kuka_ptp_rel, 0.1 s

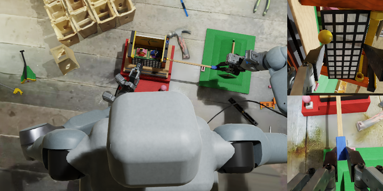R joints -62 33 11 78 8 5 -66, 362 -330 187, 12 59 -80, 98 -20 0, 14. L joints 55 -57 46 -81 -140 -28 32, 402 14 145, 86 -42 -29, 30 -5 95, 58. Camera 13 18 1544, 17 -1 -99, -3 -100 0

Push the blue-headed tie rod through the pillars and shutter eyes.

R: GRIP(0.0)
L: PTP_REL {A1 0.50, A2 -0.11, A3 -0.69, A4 0.05, A5 0.50, A6 0.24, A7 -0.23}
L: GRIP(17.1)
